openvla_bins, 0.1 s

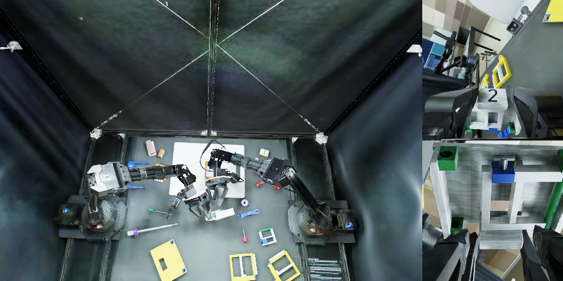R 20 268 1112, -1 95 -30, 50 -25 -83, 45. L -19 316 1068, 44 90 -4, -50 28 82, 42. Camera 1254, 3 -42 -91

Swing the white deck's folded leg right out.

128 129 127 128 128 128 181 128 128 128 128 128 128 0
